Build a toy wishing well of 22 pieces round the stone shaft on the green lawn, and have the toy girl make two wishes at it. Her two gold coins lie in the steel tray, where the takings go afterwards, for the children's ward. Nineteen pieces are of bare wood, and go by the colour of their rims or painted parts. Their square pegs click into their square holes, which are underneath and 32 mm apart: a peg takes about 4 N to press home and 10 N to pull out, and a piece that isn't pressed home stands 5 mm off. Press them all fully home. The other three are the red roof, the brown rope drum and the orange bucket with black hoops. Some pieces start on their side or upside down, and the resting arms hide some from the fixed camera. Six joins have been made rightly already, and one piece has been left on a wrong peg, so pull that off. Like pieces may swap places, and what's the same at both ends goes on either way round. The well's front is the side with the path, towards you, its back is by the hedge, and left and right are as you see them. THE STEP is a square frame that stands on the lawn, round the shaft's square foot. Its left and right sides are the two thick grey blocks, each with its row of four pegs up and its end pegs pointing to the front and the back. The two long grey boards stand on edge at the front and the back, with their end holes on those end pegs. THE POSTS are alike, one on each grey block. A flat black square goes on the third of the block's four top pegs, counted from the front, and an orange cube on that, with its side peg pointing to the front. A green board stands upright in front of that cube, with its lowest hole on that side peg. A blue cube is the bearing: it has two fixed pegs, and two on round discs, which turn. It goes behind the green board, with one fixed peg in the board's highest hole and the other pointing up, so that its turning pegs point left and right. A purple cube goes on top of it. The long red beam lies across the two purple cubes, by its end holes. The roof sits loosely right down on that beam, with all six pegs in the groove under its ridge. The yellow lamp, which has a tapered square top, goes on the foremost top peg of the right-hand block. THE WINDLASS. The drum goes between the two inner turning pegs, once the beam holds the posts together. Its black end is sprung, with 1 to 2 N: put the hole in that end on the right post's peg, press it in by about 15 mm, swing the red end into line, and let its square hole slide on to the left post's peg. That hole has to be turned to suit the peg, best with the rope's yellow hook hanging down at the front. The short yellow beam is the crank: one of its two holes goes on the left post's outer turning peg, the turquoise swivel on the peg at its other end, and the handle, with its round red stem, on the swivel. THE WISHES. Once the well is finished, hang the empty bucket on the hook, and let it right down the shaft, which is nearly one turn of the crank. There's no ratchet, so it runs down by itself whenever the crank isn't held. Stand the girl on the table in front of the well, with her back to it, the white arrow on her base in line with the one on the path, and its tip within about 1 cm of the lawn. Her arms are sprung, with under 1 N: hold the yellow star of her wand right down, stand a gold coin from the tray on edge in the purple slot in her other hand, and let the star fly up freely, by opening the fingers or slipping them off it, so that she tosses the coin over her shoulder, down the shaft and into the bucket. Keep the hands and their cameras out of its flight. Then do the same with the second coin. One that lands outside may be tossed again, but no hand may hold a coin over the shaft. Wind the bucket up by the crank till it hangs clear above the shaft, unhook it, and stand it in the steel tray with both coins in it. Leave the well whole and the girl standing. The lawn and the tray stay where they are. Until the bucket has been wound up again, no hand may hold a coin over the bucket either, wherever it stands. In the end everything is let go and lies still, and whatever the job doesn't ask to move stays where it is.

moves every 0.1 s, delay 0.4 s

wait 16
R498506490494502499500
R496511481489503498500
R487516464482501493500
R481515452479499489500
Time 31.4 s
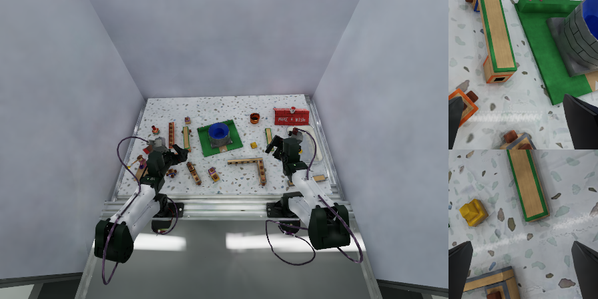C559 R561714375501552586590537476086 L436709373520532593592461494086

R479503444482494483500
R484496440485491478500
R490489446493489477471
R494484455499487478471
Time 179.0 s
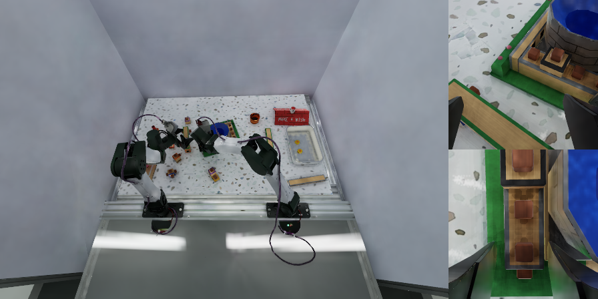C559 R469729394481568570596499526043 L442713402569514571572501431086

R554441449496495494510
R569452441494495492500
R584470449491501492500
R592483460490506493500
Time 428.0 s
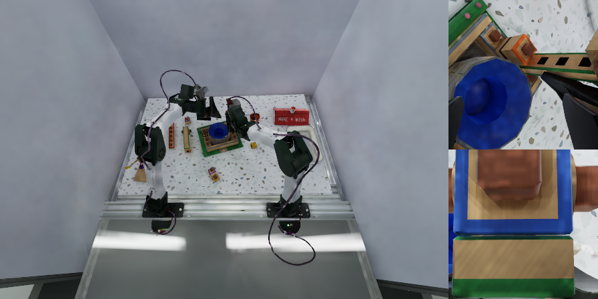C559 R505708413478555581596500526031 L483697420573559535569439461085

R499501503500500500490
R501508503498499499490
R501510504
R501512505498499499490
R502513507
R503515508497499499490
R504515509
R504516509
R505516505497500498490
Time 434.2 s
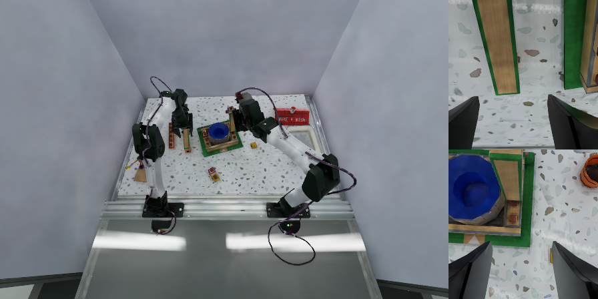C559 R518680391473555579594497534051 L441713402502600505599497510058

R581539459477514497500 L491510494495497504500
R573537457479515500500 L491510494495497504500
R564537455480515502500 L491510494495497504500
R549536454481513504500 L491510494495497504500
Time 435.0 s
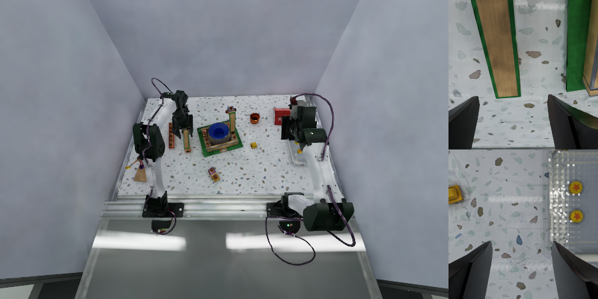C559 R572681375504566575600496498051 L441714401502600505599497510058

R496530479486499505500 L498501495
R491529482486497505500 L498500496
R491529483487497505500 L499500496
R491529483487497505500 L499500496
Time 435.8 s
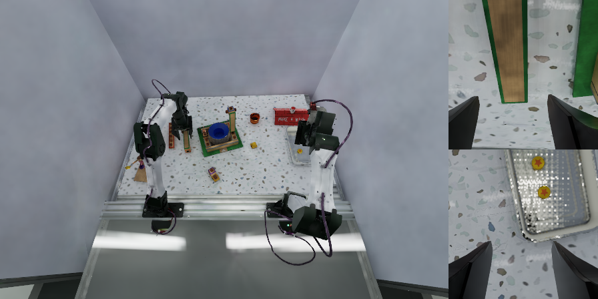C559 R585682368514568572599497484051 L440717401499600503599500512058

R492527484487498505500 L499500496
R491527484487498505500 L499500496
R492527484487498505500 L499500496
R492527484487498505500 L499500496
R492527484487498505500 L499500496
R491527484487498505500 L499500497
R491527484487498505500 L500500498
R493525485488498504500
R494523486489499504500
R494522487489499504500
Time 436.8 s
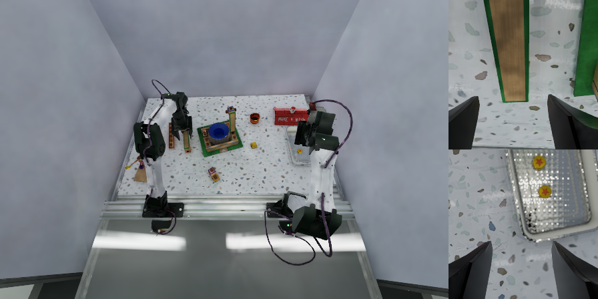C559 R585682368513568572599497484051 L439717401499600502599501512058

R494522487489499504500
R494521488490499504500
R494521488490499504500
R494521488490499504500
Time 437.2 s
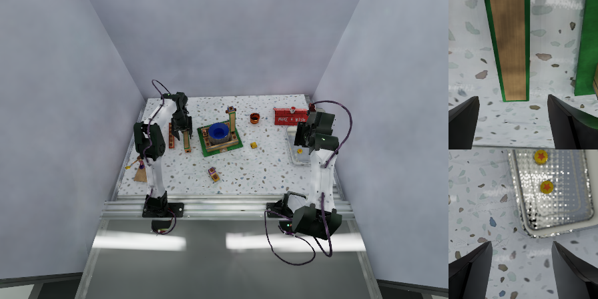C559 R585683367513570570599498485051 L439717401499600502599501512058

R495521488490499504500
R495521488490499504500
R494521488490499503500 L501504503503499499500
R494521488490498503500 L503508506505499499500
R494521488490499503500 L502518506504499499500
R495521488490499503500 L502521510505499499500
R495521488490499503500 L502520511505499499500
R495521488490499503500 L501519510505500499500
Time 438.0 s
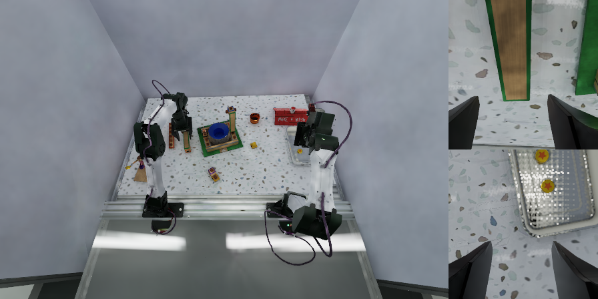C559 R584683367512570570599498485051 L439718399498600500599502513058

R495520488490499503500 L501516509504500499500
R495520488490499503500 L501515507503500499500
R495518489491499503500 L500511507
R496516491492499503500 L500509505502500500500
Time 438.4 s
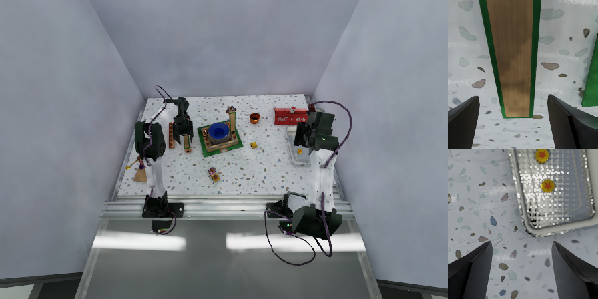C559 R584684367512570570599498485051 L439725398498600499599502513058

R496515492493499503500 L500505506
R496515492493499503500 L500502507
R496515492493499502500 L500501507
R496514493493499502500 L500500507
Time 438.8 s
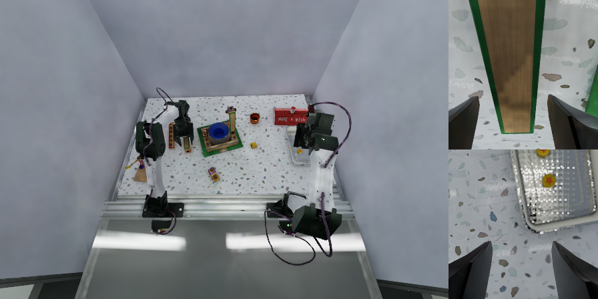C559 R584685366512572568599498485051 L439728398498600499599502513058

R497513493493499502500 L500500507503500499460
R497513493493499502500 L500500507503500499460
R497513493493499502500 L500500507503500499460
R497513493493499502500 L500500506502500500469
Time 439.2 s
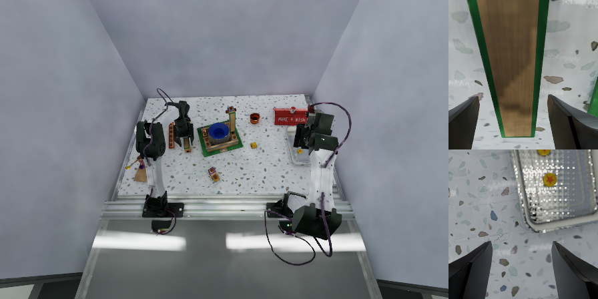C559 R584685366511572568599498485051 L439729398498600498599502513058

R497513493493499502500 L500500506502500500469
R497513493493499502500 L500500506502500500469
R497511493494500502500 L500500506
R497508495496500502500 L500500506
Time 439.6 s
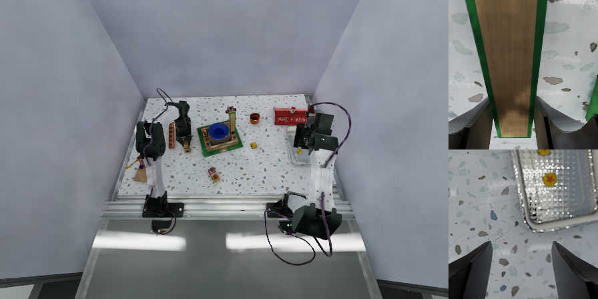C559 R584685365511572568599498485051 L439729398498600499599502513032

R498505496 L500500506
R499503498 L500500506
R499502499 L500500506
L500500506
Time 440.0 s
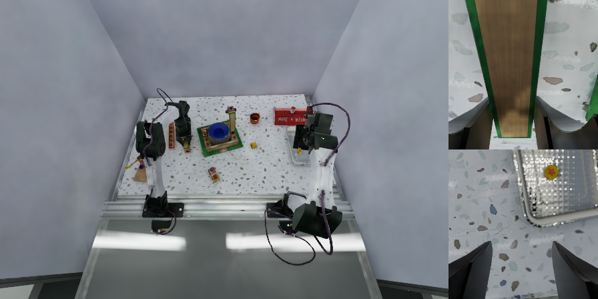C559 R584688364510576565599499486051 L439729398498600499599502513032

L500500505
L500500505
L500500505
L499486505503501501490
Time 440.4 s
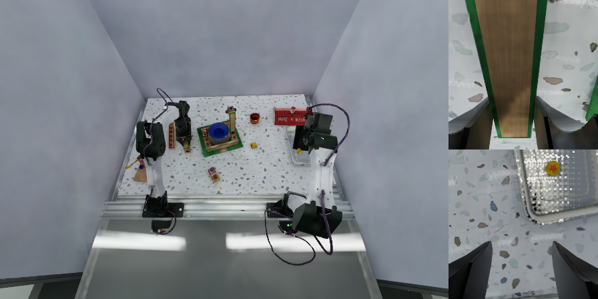C559 R583688364510576564599499486051 L439729398498600499599502513032

L498471504503502502490
L501459524516506507490
L505451539526509511490
L512452549537512516490
L522449558546515518490
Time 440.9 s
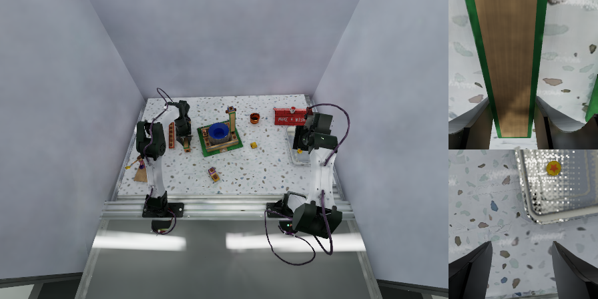C559 R583688364509576564599499486051 L439729399498600500599502513032

L532438559553514517490
L534433554555512516490
L534427543556506513490
L534421535557503511490
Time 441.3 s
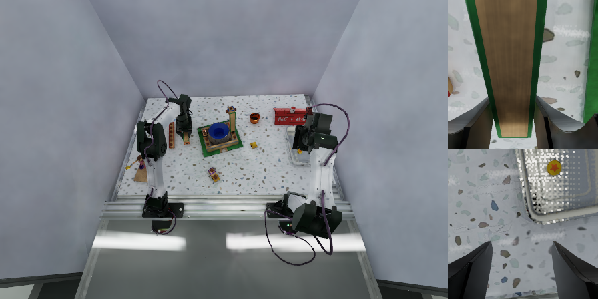C559 R583688364509576564599500486051 L439723410488597520599510510032

L534415520556499506490
L534409510556496502490
L529411496553493496490
L524415486551491492490
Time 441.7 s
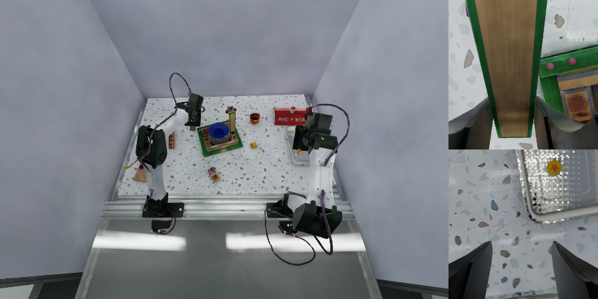C559 R583689364509576564599500486051 L451712422481576563597522503032

L517429475546489488490
L512439468542489484490
L507459464535490483490
L504474463530491482490
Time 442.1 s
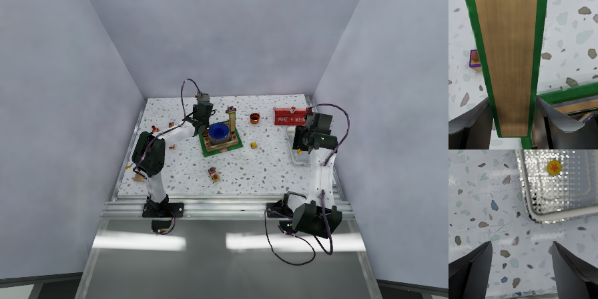C559 R583689364509576564599500486051 L463698423479540589596523512032

L501491467524494484490
L500505470519496487490
L499521478512499492490
L499534483505501497490
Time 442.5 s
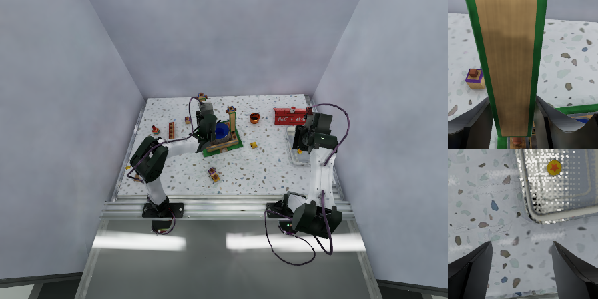C559 R583689364509576564599500486051 L468691415474512596597509524032

L499532486501502501490
L499527488499503503490
L502513490500503502490
L503504492500504502490
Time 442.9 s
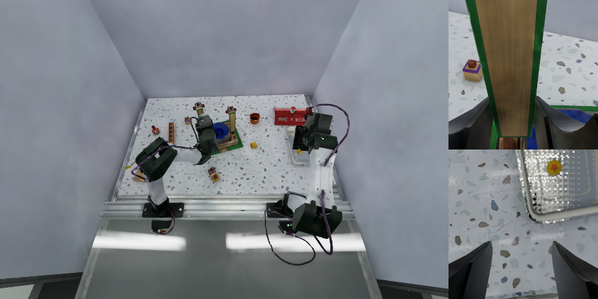C559 R583689364509576564599500486051 L468697407470501595595496530032

L504498493501504501490
L504496493501504501490
L504497493501504501490
L504498493500504502490
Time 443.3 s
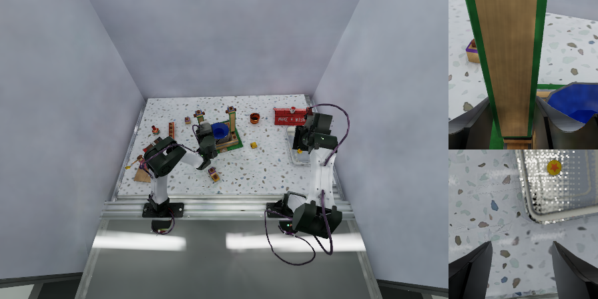C559 R583689364509576564599500486051 L466707406469502595595499531032

L504498493500504502490
L504499493500504502490
L504499493500504502490
L504499493500504502490
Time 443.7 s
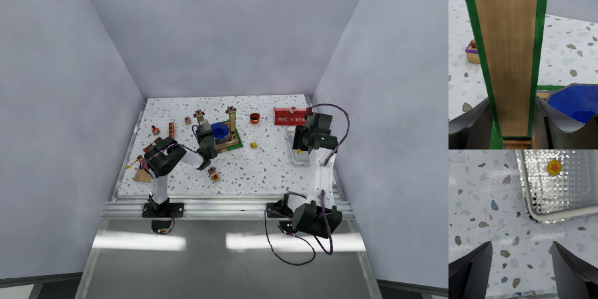C559 R583689364509576564599500486051 L466706406469501595595498531032

L504499493499504502490
L504500493499504502490
L504500493499504502490
L504500493499504502490
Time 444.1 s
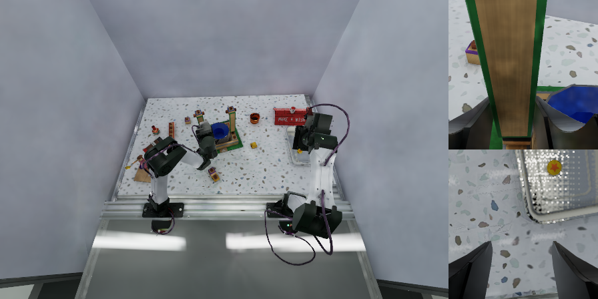C559 R583689364509576564599500486051 L466706406469501595595497531032

L504500493499504502490
L504500493499504502490
L504499494500503502490
L504496496
L504493498
L502493500
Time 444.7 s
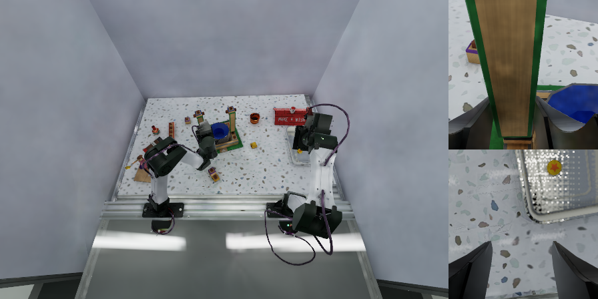C559 R583689364509576564599500486051 L466707405470501595595498530032

L502493500
L502493500
L502493500
L502493500
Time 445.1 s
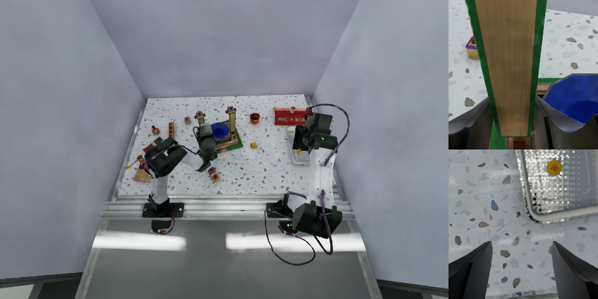C559 R583689364509576564599500486051 L467708404471502596596501529032

L502493500
L502493500
L501494500
L501495500
L501495500
L501495500
L501495500
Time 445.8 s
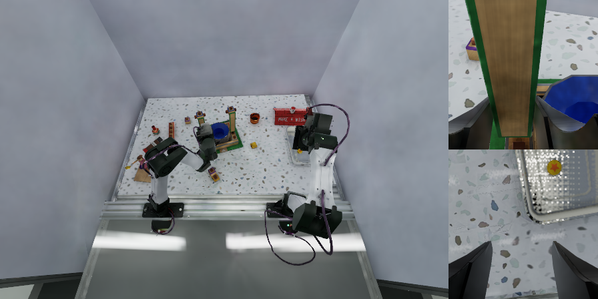C559 R583689364509576564599500486051 L467707404471501596596501529032

L501495500
L501495500
L501495500
L501495500
L501496500
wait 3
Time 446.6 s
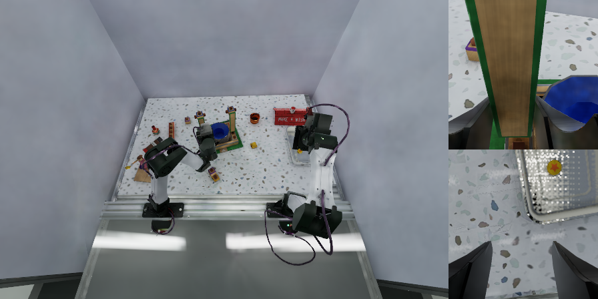C559 R583689364509576564599500486051 L467707404471501596596500529032

hold
L501502501501500499490
L502502502502501498490
L502505502501501499490
L501510501499501501490
L500515501497500502490
L500517500497500503490
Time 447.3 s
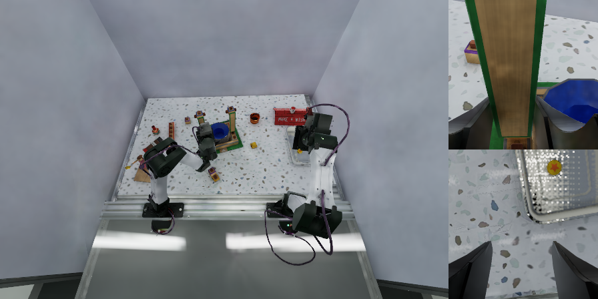C559 R583689364509576564599500486051 L467706404472500596596498528032

L500519501496500504490
L500521501496500504490
L499523500495500505490
L499525500495500505490
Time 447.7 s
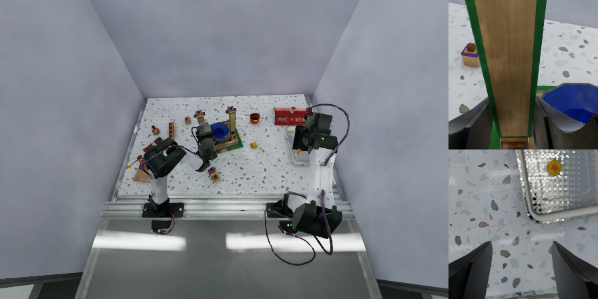C559 R583689364509576564599500486051 L467705404473499596596496527032

L498526499494499506490
L497527499493499507490
L497524499494499507490
L497521499494499506490
L498520499495499506490
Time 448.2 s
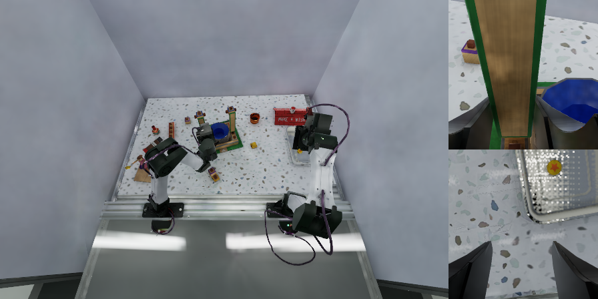C559 R583689364509576564599500486051 L467707404473500596596498527032

L498519499495499505490
L498519499495499505490
L498519499495499505490
L498519499495499505490
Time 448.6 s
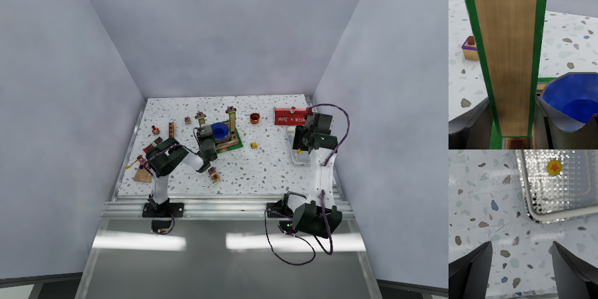C559 R583689364509576564599500486051 L467708404473500596596500527032

L498519499495499505490
L498519499495499505490
L498519499495499505490
L498517499496499504490
L498514499496499504490
L497514499496499504490
L497513499496499504490
L497513499496499504490
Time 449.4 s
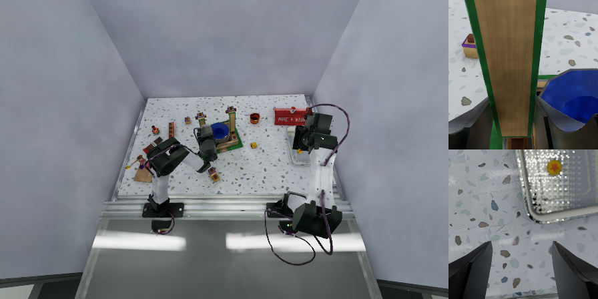C559 R583689364509576564599500486051 L467709404473501596596501527032

L497516499495499505490
L497518499494498505490
L494527497491498508490
L492532496490497510490
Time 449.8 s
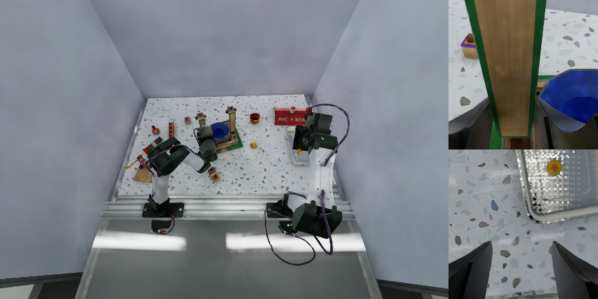C559 R583689364509576564599500486051 L467710404473500596596500527032

L490540494487497513490
L487547492485497516490
L488544492485497516490
L488542492485498516490
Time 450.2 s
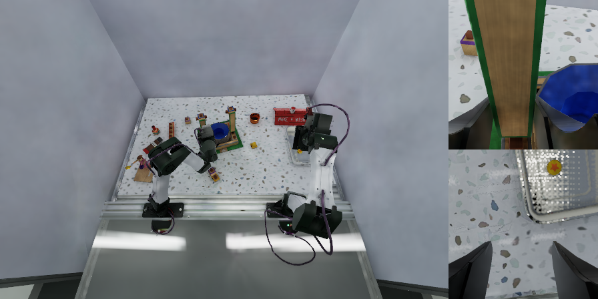C559 R583689364509576564599500486051 L468711404473501596596502527032

L493529496489498511490
L497516500494499505490
L500501502499499500490
L503486504503499495490
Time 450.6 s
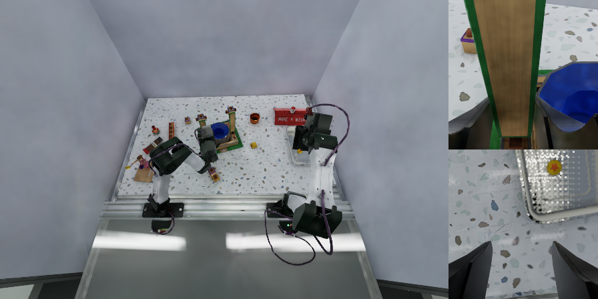C559 R583689364509576564599500486051 L467712404472501596596501528032

L502487504502499495490
L502488504502498496490
L500494502501499498490
L499499501500499499490
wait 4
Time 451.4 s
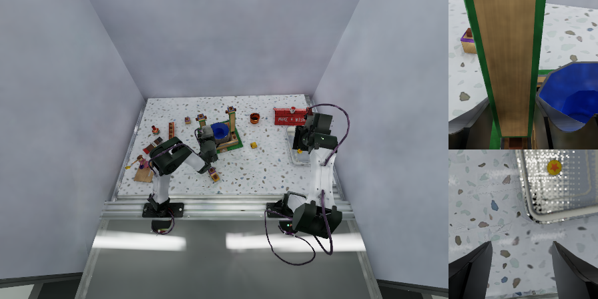C559 R583689364509577564599500486051 L467712404472501596596501528032

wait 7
L500499501500500500521
L500499501500500500521
L500499501500500500520
L501498501
L501497501
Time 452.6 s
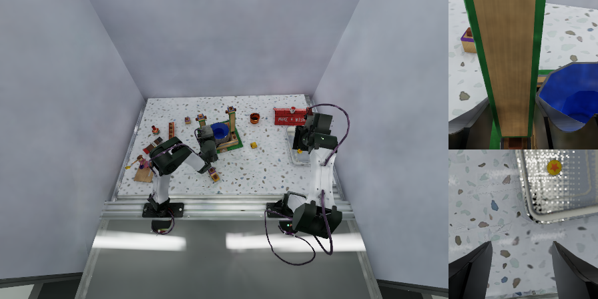C559 R583689364509577564599500486051 L467712404472502596596501528032

L500497501
L500497501
L500497501
L500497501
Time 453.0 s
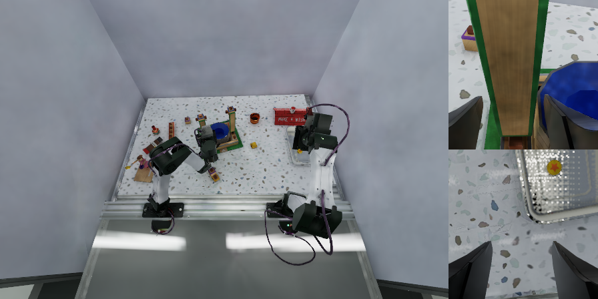C559 R583689364509577564599500486051 L467713404471502596596500529051

L497492495499499502500
L493486489498497504500
L496478482497497505500
L499471476497499505500
L500473467494506508506
L497480461491511512506
L481507454485518514500
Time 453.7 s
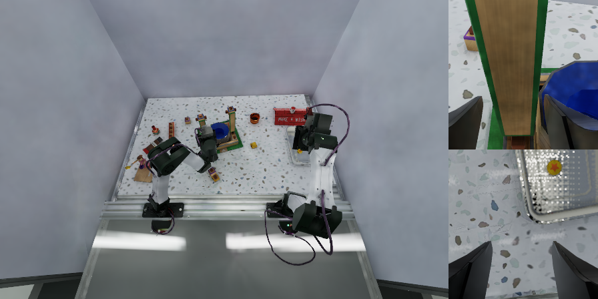C559 R583689364509577564599500486051 L467711403471503596596503529051

L471532452481525514500
L462556466479522502500
L461567482478516488500
L461556520482503477500
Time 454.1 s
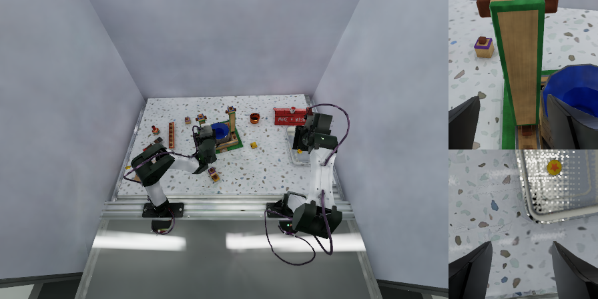C559 R583689364509577564599500486051 L467700394476506597597508524057

L463544545486496471500
L475516567494497479500
L487494582500502489500
L500471589508508498500
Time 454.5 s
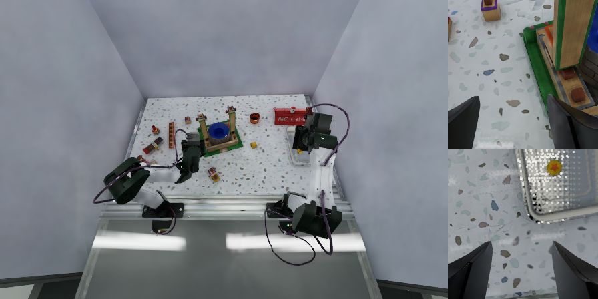C559 R583689364509577564599500486051 L452712385490524597599513507057

L503463588512511504500
L500471581512510508500
L493478577512508509500
L491493563511505507500
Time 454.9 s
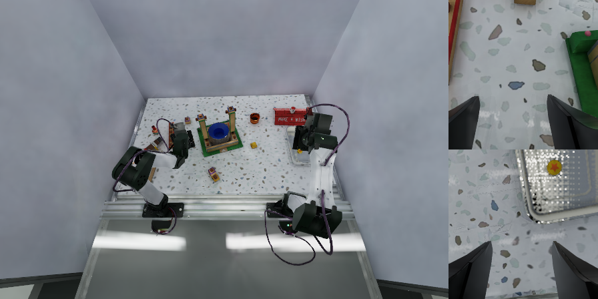C559 R583689364509577564599500486051 L439720405485537592599497517057

L491503552510504505500
L493511535508502503500
L496514525506502502500
L499503517507501501500
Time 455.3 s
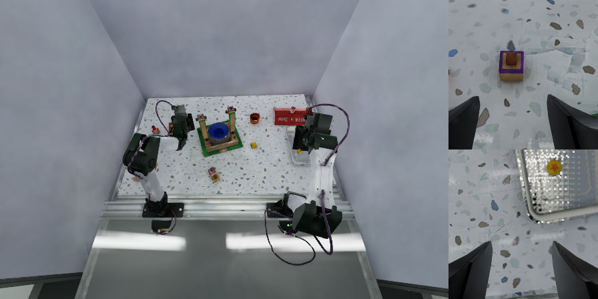C559 R583689364509577564599500486051 L438714429489531595599500511057

L500491515509501501500
L500483514510501501500
L500481514510501501500
L500483512510501501500
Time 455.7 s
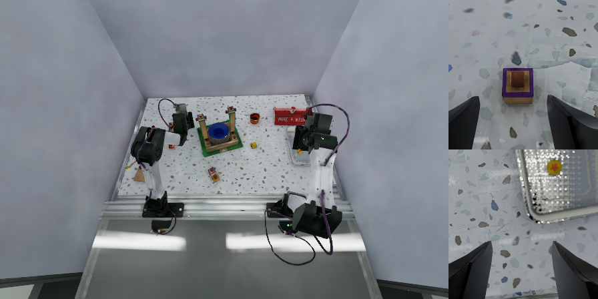C559 R583689364509577564599500486051 L435723437489533594599503510057

L500485512509501501500
L499485511509501501500
L500486511509501501500
L500486511509501501500
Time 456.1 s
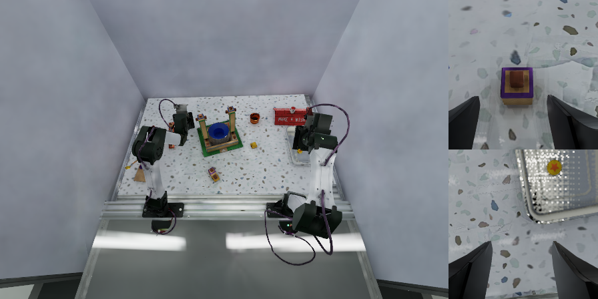C559 R583689364509577564599500486051 L435724437489532594599503510057

L499486511508501501500
L499487511508501501500
L499487510508501501500
L499487510508501501500
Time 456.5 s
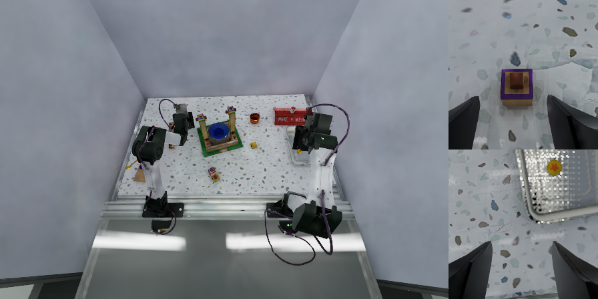C559 R583689364509577564599500486051 L435723437489532594599503510057

L499487510508501501500
L499487510508501501500
L499487510508501501500
L500488510508501501500
L500490508506501500500
L501490507505501500500
L501491505504500499500
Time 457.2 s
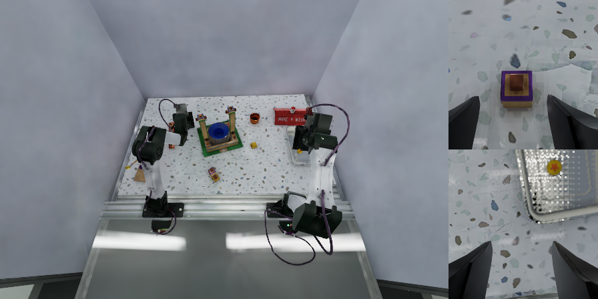C559 R583689364509577564599500486051 L435723438490530595599503510057

L501491505504500499500
L500492504504500499500
L500493503504500499500
L500493503504500499500
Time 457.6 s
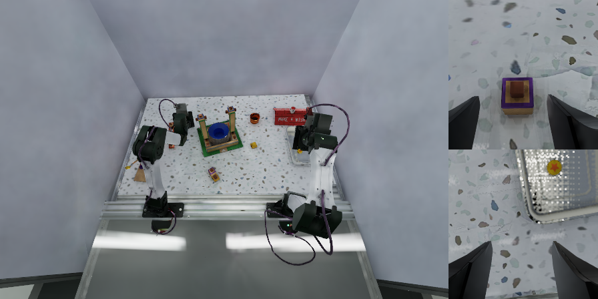C559 R583689364509577564599500486051 L435722439490528595600503509057

L501493503503500500500
L500494503
L501495503
L501494503
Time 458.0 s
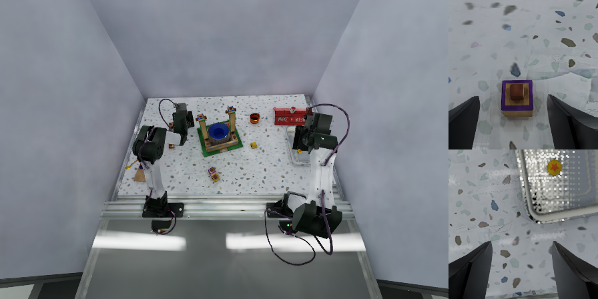C559 R583689364509577564599500486051 L435721439490527596600503509057

L501495503
L500495502
L500495502
L501495502
L500495502
L500495502
L501495502
L501495502
L501494505504500499500
L503493508506501498500
L503496511506501498500
L503499513506501498500
L501504514505500499500
L500508514505500499500
L499509514504500500500
